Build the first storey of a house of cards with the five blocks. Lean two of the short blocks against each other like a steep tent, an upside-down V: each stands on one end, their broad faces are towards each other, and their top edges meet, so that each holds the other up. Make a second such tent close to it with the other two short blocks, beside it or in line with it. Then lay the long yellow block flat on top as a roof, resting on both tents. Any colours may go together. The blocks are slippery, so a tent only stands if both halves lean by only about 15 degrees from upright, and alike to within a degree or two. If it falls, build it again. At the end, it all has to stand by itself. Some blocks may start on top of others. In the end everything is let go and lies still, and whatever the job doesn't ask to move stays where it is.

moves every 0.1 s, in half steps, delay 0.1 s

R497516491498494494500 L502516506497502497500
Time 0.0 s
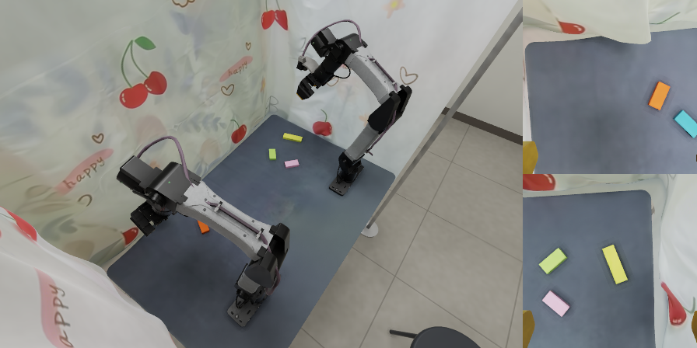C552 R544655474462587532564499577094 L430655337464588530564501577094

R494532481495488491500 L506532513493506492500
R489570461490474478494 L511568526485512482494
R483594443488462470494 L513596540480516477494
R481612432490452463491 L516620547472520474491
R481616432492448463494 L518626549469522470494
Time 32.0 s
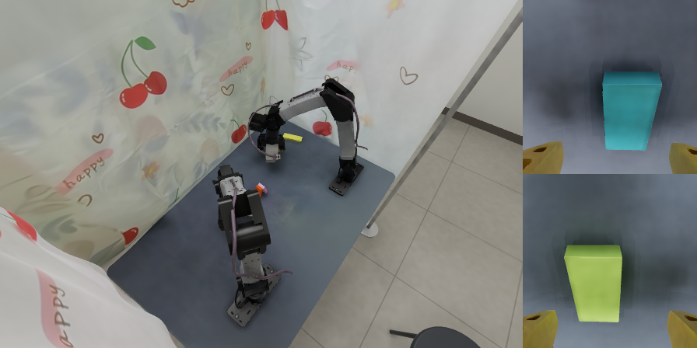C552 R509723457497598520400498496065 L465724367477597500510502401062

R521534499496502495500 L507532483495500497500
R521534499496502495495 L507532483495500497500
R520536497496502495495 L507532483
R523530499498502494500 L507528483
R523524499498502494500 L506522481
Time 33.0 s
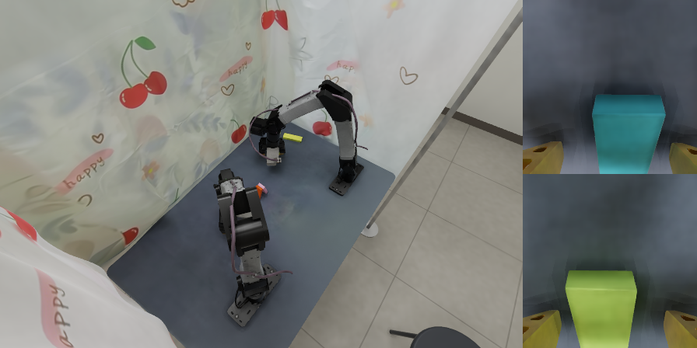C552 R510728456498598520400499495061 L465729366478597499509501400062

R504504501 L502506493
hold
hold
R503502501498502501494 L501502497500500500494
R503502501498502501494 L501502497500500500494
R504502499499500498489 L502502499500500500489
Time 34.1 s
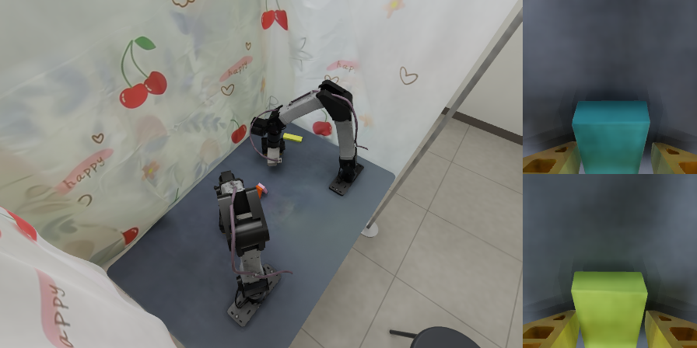C552 R511729457499598520400499496036 L465730365477597497509500400039

R501502497497500499489 L504502501501500497489
R499502498498500501489 L505502503501500497489
R499500498498500501494 L505502503501500497489
R501502497498500501494 L505502503501500497494
R501502497500500500494 L504502501501500497494
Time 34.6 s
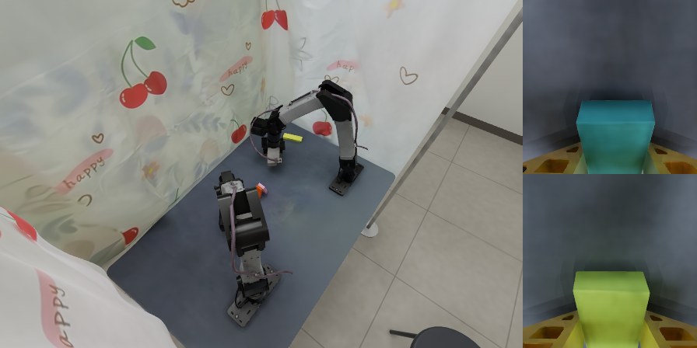C552 R511729457499598520400499496030 L465730365476597497509500400029

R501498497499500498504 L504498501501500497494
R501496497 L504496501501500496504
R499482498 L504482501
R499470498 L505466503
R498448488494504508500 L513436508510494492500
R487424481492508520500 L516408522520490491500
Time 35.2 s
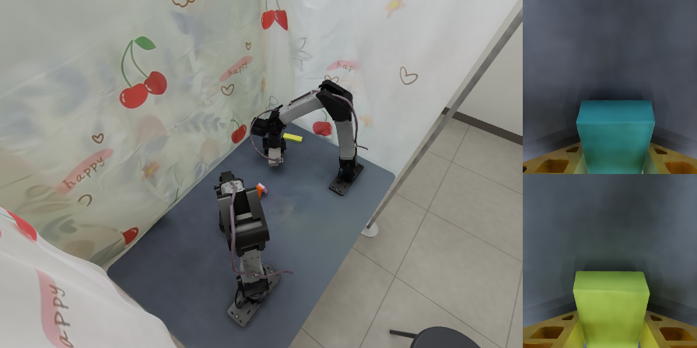C552 R513728456503598519400503496030 L466729362478597494509496401029

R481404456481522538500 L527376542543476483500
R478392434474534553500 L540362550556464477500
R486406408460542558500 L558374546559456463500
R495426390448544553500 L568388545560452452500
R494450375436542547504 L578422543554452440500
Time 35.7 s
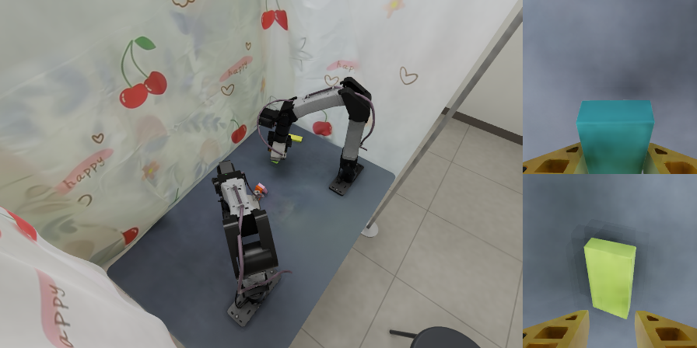C552 R515715447484598506402483513025 L473710366490599514525516404029

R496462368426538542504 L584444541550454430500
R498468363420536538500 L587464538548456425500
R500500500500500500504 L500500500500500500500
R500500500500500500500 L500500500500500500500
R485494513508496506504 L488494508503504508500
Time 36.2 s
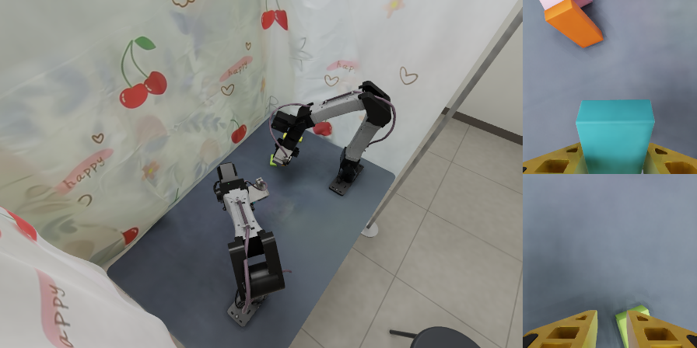C552 R518716430467593482410476537015 L484704372512593536548527416029

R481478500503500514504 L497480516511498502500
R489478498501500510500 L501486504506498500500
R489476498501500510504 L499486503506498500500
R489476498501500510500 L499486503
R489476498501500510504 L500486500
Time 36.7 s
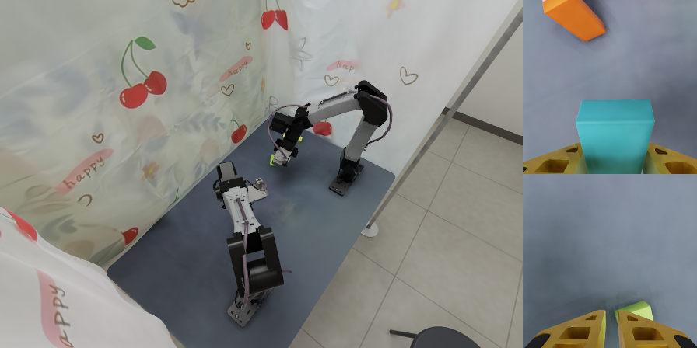C552 R517717432468593483410475536005 L482705373510592537546529416030

R489478498501500508504 L503488501
R492486496 L503490501
R493490498499500504504 L500496500
R494492500
R496494499
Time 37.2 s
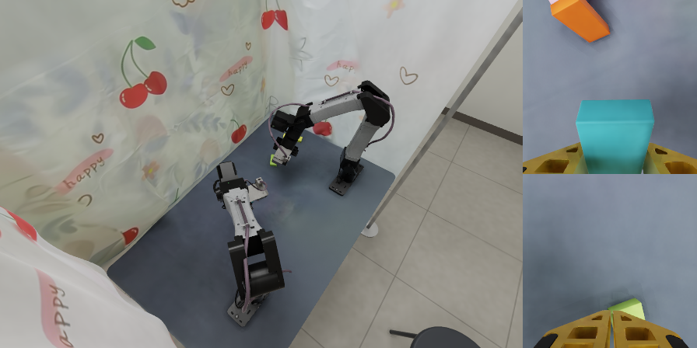C552 R516715432465592484411472536000 L482703373509592539547530417030

R496496499
R496498501
hold
R495498510506498494514
R495500516513496487510
R489502542531490473528
R485512562545482457521
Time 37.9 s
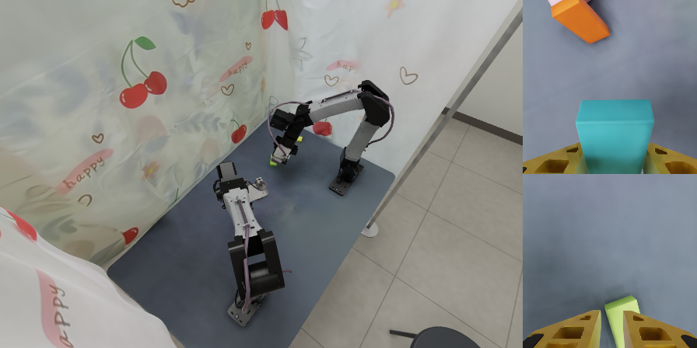C552 R516713432467593485410474536017 L483703373510592539547530417029

R482516578557476451535
R481514589563472449525
R488510576556476458521
R490508565546480468510
R498506543531484479500
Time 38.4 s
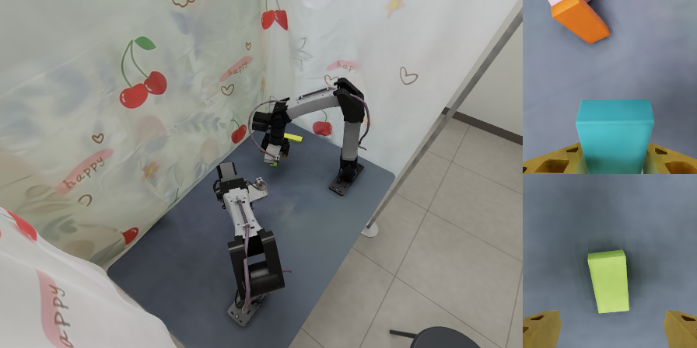C552 R512714443496600509402494521064 L483703373510592539547530417029

R499504528521488487500
R502504518513490489500
R500506513509492490500
R501508510508492491500
R501508508506492492500
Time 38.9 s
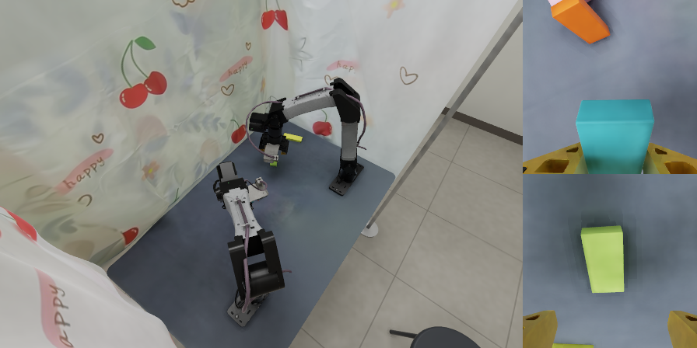C552 R512714447500599517402497518066 L483703373510592539547530417029

R502506506506494494500
R501502504503496497500
hold
hold
hold
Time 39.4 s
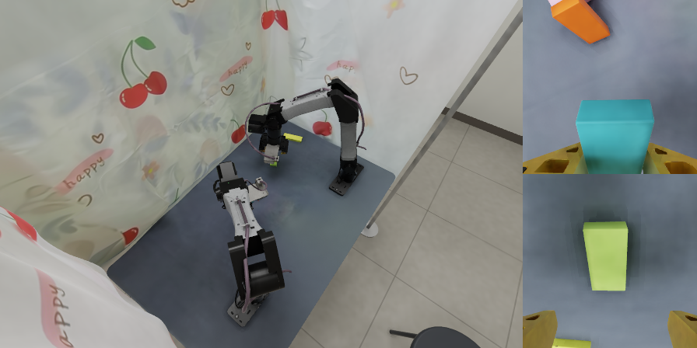C552 R512715448502598520401499514066 L483703373510592539547530417029

hold
R500516500
R502530499
R506546500499500498500
R516554497
R524556496499498492500
R522546497497498492500
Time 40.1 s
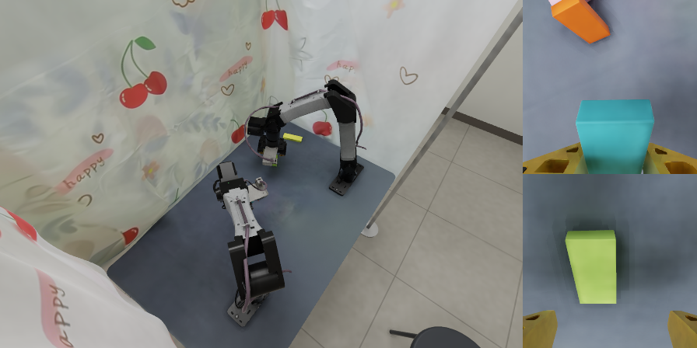C552 R510719448500598520401497514066 L483703373510592539547530417029

R520538497498498494496
R520534496
R520536497498500494500
R520534497498500494500
R520534497498502494500
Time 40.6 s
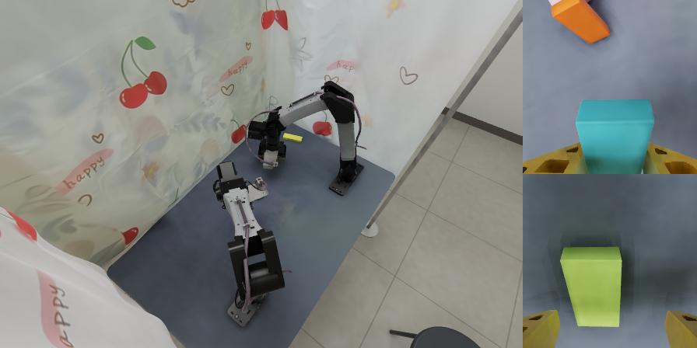C552 R510724448500598520401497513063 L483703373510592539547530417029

R522534497498502494500
R520528497498502494500
R522522497498502494500
R520518497
R520516497
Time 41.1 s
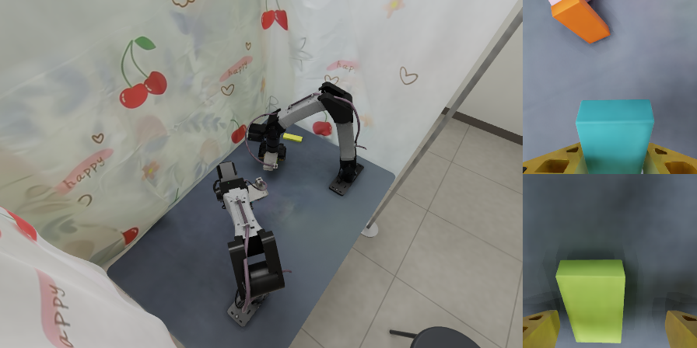C552 R511727448500598520401498513063 L483703373510592539547530417029

R518516498
R518516498
R514512497
R508506497
R504502499
hold
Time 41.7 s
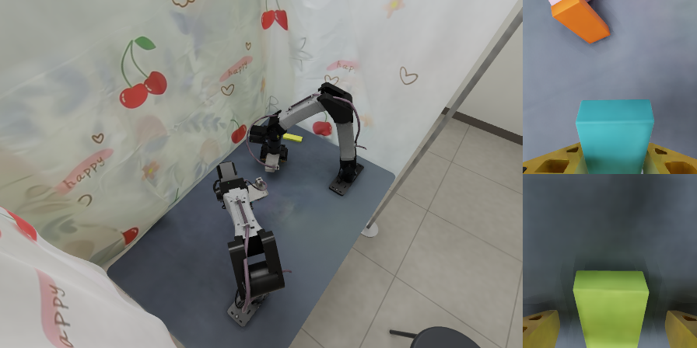C552 R513728448503598520401500513063 L483703373510592539547530417029

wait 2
R499500498500500500494
R499500498500500500494
R502500499500500500489
R502500499500500500489
R502500499499500498489
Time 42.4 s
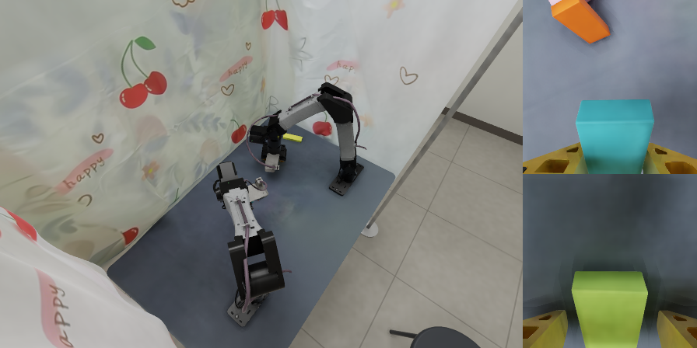C552 R513729448502598520401500513051 L483703373510592539547530417029

R502500499499500498489
R500500500500500500489
R500500500500500500489
R500500500500500500489
R500500500500500500489
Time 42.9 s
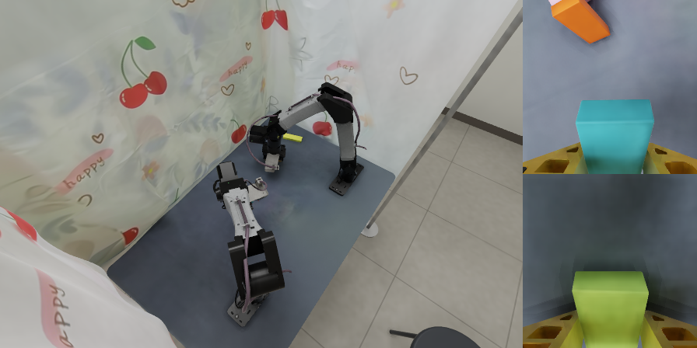C552 R513729448502598520401499513031 L483703373510592539547530417029

R500500500500500500489
R500500500500500500494
R500500500500500500494
R500500500500500500494
R500500500500500500504
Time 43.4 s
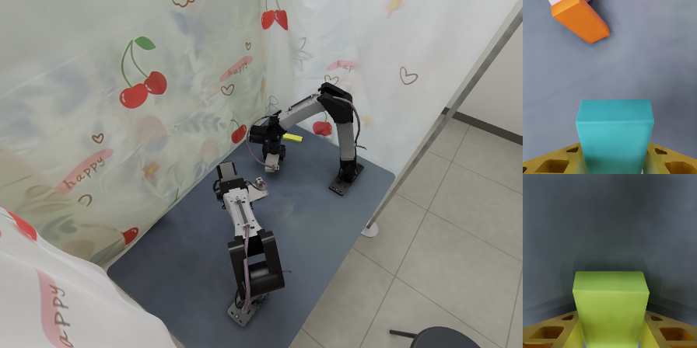C552 R513729448502598520401499513030 L483703373510592539547530417029

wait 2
R500496500 L504502501501498497500
R500494500 L508504504504498494500
R500480500 L516510505508492487500
R500464500 L525520506512490479500
R496440489493506511500 L539532502514484466500
R482416479489512525500 L547536503516482459500
R475398449475524546500 L556538502515482451500
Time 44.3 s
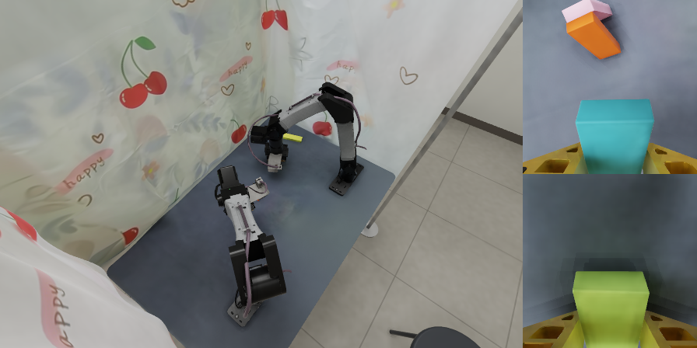C552 R517726447507598518401505514030 L485705376515586549554535423029

R473394427463534559500 L560538503513482445500
R486418403446538558500 L564540502510484442500
R497444385433538552500 L568540500509488438500
R504470374420534544500 L570540500504492437500
R504478368412530540500 L573544497499496435500
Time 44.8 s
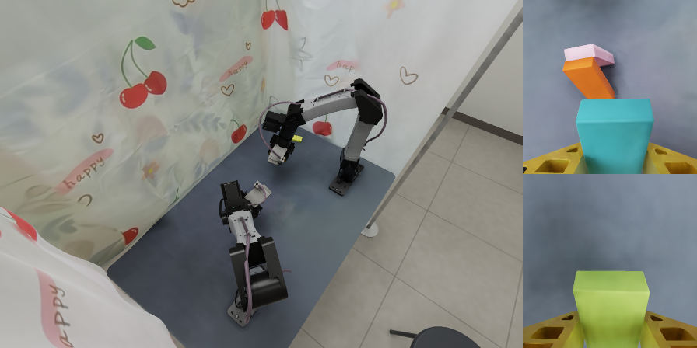C552 R515712434475597496410478536030 L493710380531569566571529436029

R505482365409526537500 L570550493493500437500
R508482362406522534500 L568552490491502442500
R515494362403514526500 L563548492488504451500
R522506364402506516500 L556544492485504461500
R522520377413498504500 L546540493485504473500
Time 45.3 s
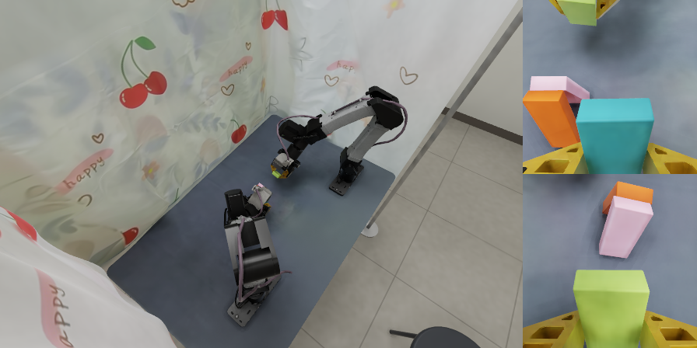C552 R514714411444572458424477561030 L502715384549551571578511438029

R522526389422494495500 L539538495485502482500
R512530416445494487500 L530536496488502489500
R509530438465496482500 L526536495489502493500
R499516458479498488500 L519532494490502495500
R495506472487498494500 L515528493491500497500
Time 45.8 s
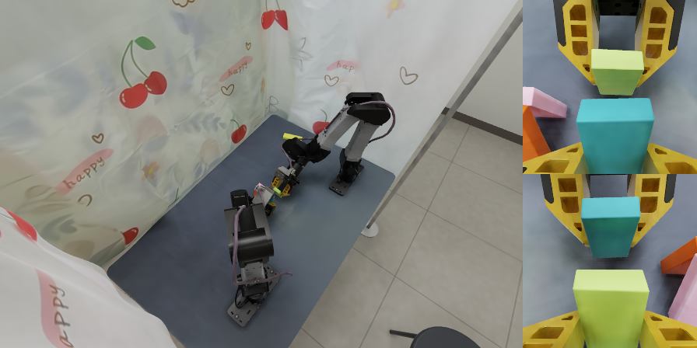C552 R515721394443551436424497565030 L507719386554548569578503437029

R499500484492498494500 L512524492491500499500
R498496488495498497500 L509520490494500500500
R497492491 L508520491494500500500
R497492491 L506520492494500500500
R496492493 L508520491494500500500
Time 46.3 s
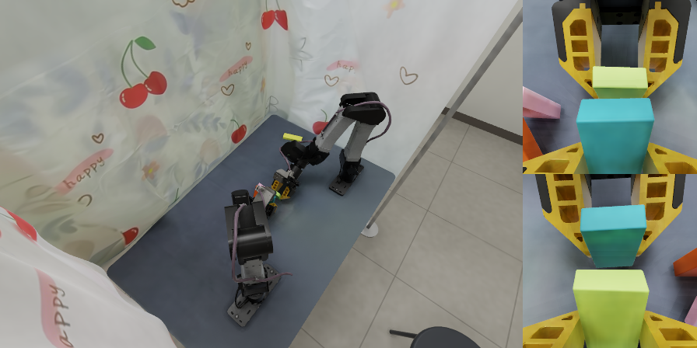C552 R515722392444551434424502565030 L508720386555549568577501437029

R496492493 L506518492494500500500
R496492493 L504512492
R496490495 L501506496
R494490496
R495492497
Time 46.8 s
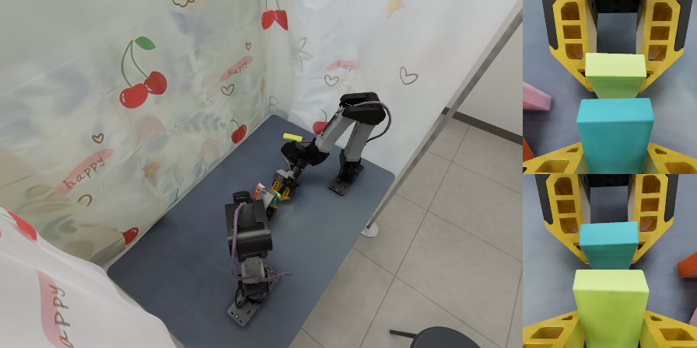C552 R515722392445551434424503565030 L508722385555550567577499437029

R493492498
R494492500
R494494500
R494494500
R496496501
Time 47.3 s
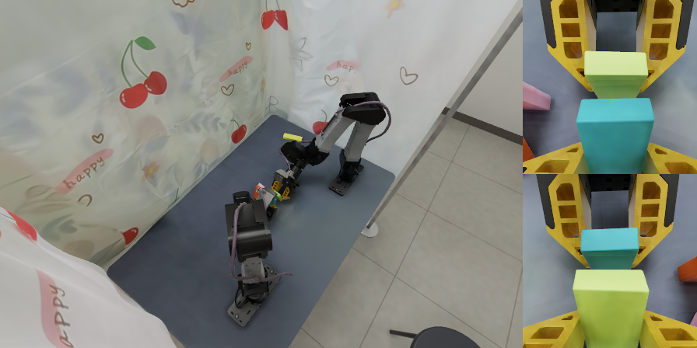C552 R515722391445550433424502565030 L508722385555551567577499437029

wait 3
R497502499 L501502504
R497506497 L504502505
R496508495 L503502508
R496510495 L501502508
R497510497 L499500509
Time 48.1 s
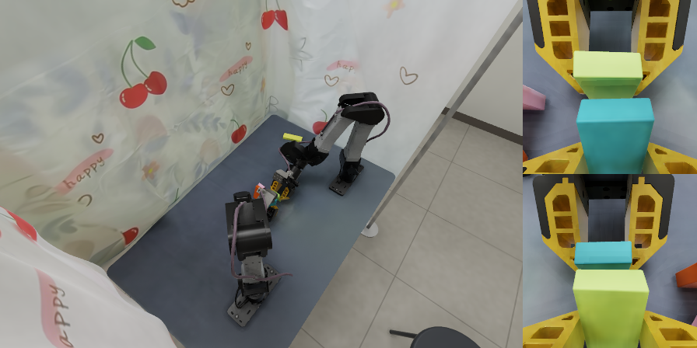C552 R514722391445549433423501564030 L509723384555551566577499436029

R497510499 L501500508
R498508501 L498500507
R499508503 L498500507
R499508503 L497500505
R499506503 L497500505
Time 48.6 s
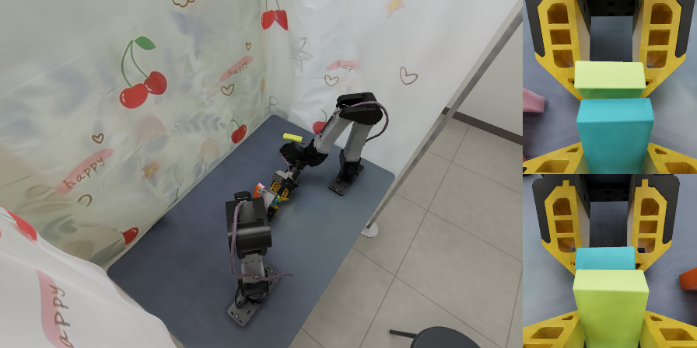C552 R514722390445549432423502564030 L509723385556550566577499436029

R499506503 L497500505
R499506503 L497500505
R499504503 L497500505
L497500505
L497500505
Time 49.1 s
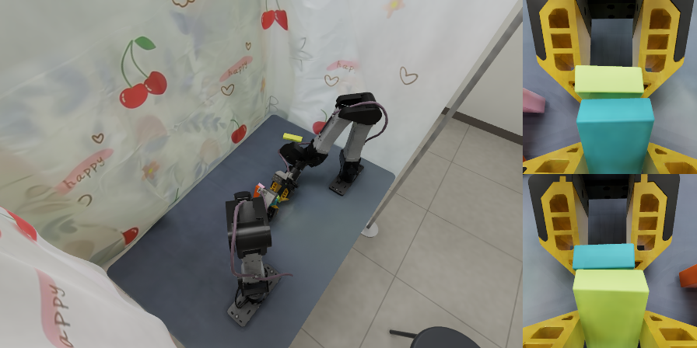C552 R513723390445549433423502564030 L509723385556550566577499436029

L497500503
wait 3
R502500499 L499498503
hold
R504500499 L499498503
L499496503
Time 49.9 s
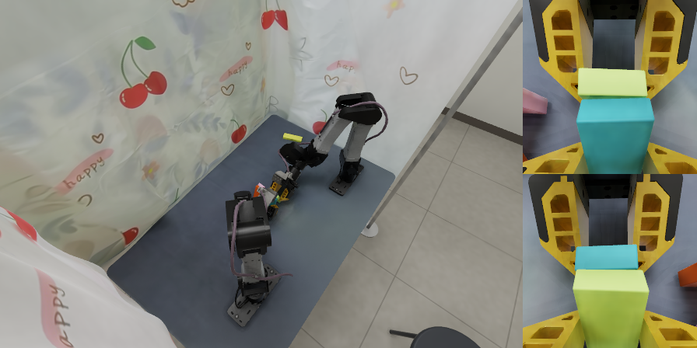C552 R513723390445550433424502565030 L509723386555550566577499436029

L498496501
hold
hold
hold
L500496500
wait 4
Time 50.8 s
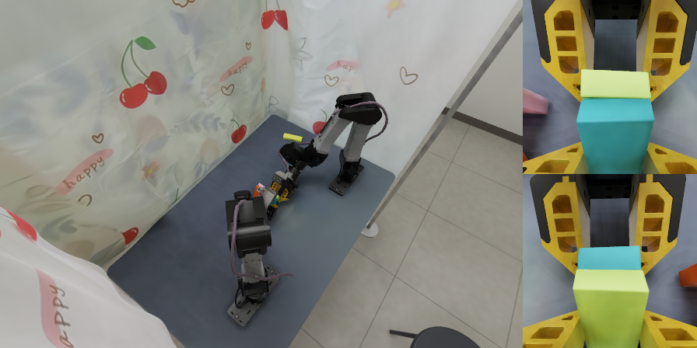C552 R513723390445550433424502565030 L509723386555551566577499437029

hold
hold
R504502499
R504504499
hold
hold
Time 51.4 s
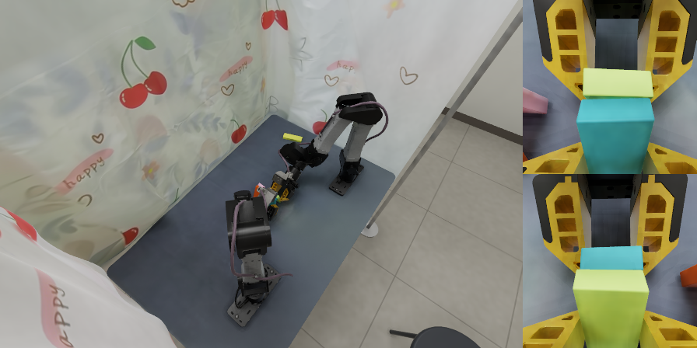C552 R514723390445550433424502564030 L509723386555551566577499437029

hold
hold
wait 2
R500502500500500500525 L500500500500500500526
R500502500500500500525 L500500500500500500526
R500502500499500498514 L500500500500500500515
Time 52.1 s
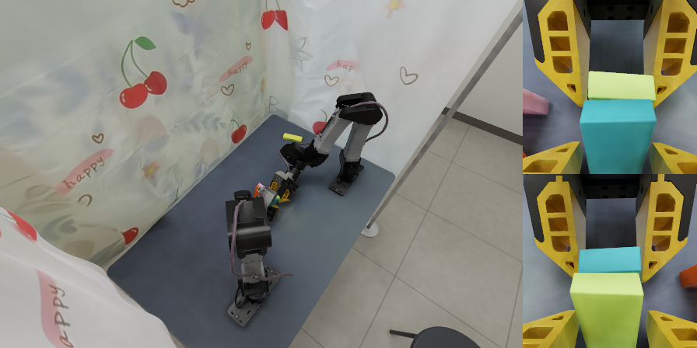C552 R514723390444549433424501565047 L509723386555551566577499436046

hold
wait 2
R503500503 L499498498
R506498504
R511490513 L496496495
R515480520 L495498491
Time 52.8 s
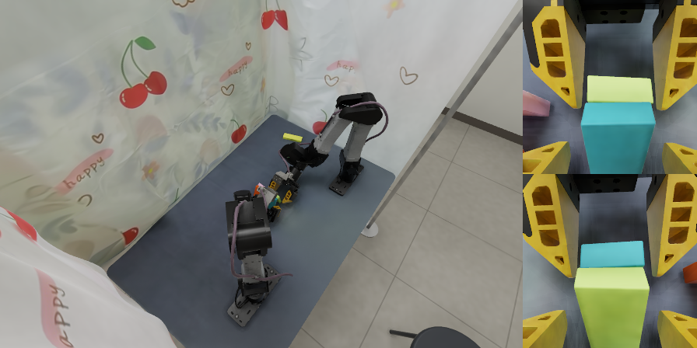C552 R515723390446551433424503565054 L509722386555551566577499436054

R522466539501502504500 L489492487
R527460554503506503500 L490490482
R527462581508518493500 L487486475
R524468602513530483500 L485484469
R512470625521542476500 L480480460500502500500
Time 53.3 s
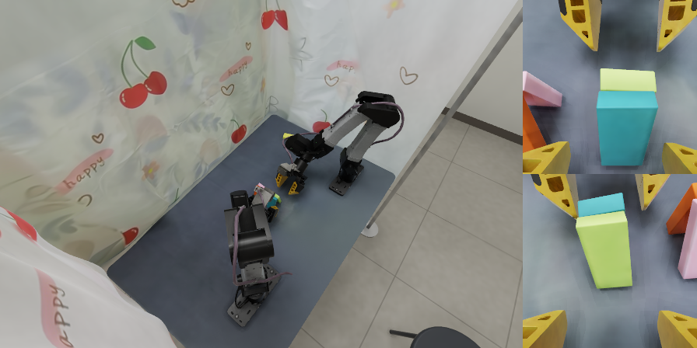C552 R523721400448559439432514572054 L506720384553551567578499438054

R491464642530548475500 L476474455500500500500
R487466656534552470505 L472468448501500502500
R493474661534552463505 L469466445499498503500
R501480664532552458505 L465462446499498504500
R507486666532550451500 L460454450503498508500
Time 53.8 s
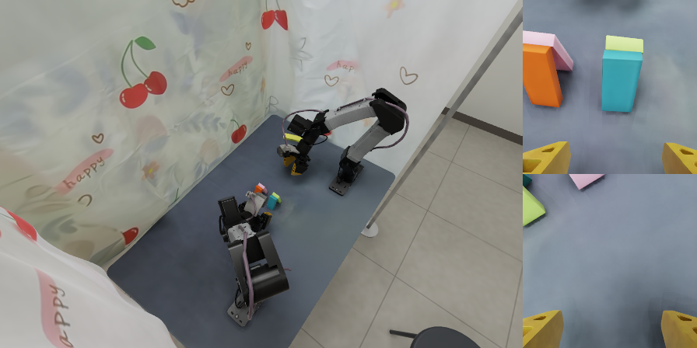C552 R529718426455582465468522592059 L499715372550556566582495443054

R513488669531548447500 L454444458505498509500
R515486670528548444500 L452436463510498511500
R520488671525548443500 L452438465511500513500
R524488671524546441500 L454440465509500514500
R526488666523542442505 L459446472510502516500
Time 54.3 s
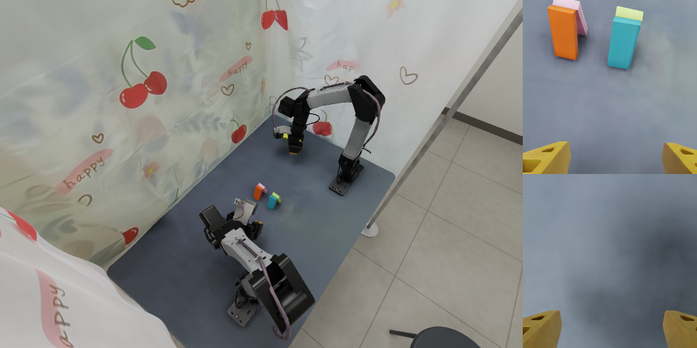C552 R533717455486598485506516598060 L489708359543562565587491451054

R527488662521538442505 L461452477511502515500
R523490631519530456500 L470464487511504513500
R518492604516522467500 L479470494510506511500
R513490563513512481500 L488478502508506506500
R506492542512506492500 L493484504507504502500
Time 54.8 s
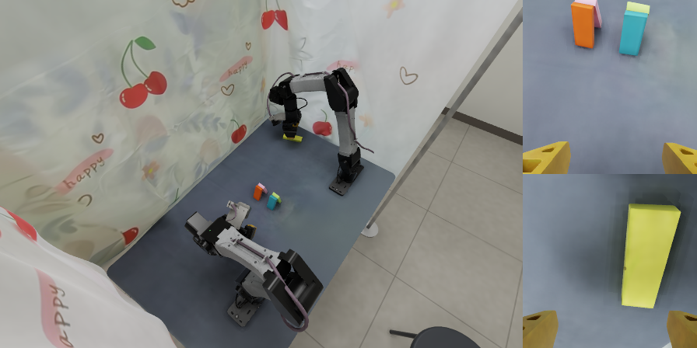C552 R537716478516598490529505596065 L484701353538565566588497452054

R505494528509504495500 L496488508506504500500
R503494522506504498500 L498488507506502498500
R501494521 L498488507
R500494519 L498490507504500494500
R501496516 L500490506
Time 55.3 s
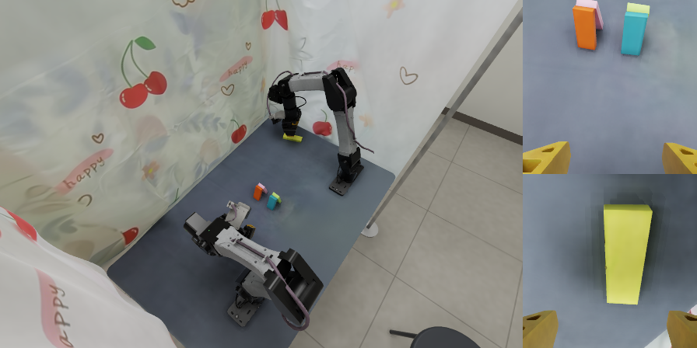C552 R537715480518598493530501595065 L483701354538564567587500451054

R503500509 L499494504
R501500504 L501496502
hold
hold
hold
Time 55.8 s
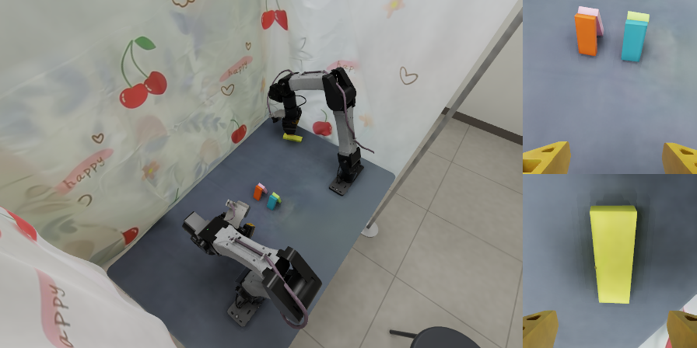C552 R538715482519598494531500595065 L483700354539562568587499451054

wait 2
R500514500
R503530501
R504544499
R512552492
R518552485494500494500
R516542486494500494500
R515536489496500495500
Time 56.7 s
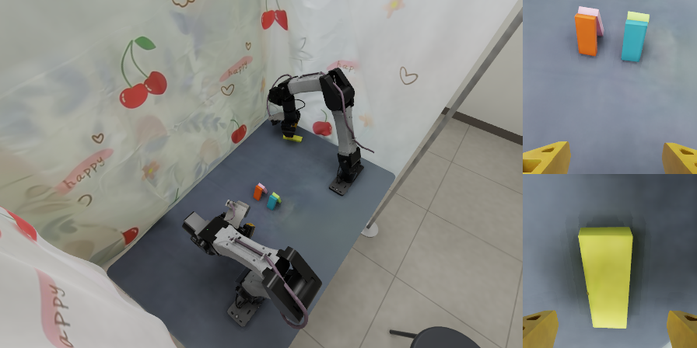C552 R537721483518598495532499595065 L483700354539562568587499451054

R513532489
R515532487
R515530487496500495500
R515530487494500496495
R513532487494500496495
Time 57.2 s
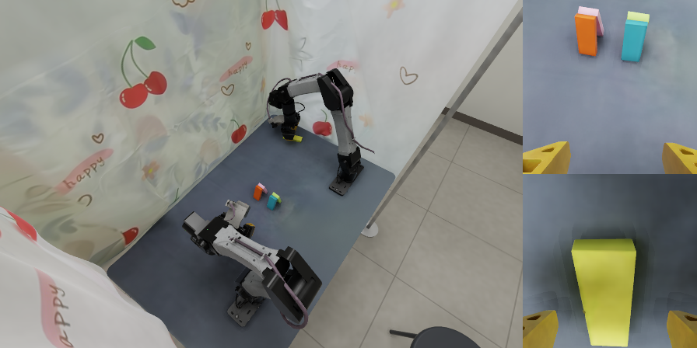C552 R537725483518598495532499595064 L483700354539562568587499451054

R513526487
R515522487
R515516487
R513514487
R512514485
R512514485
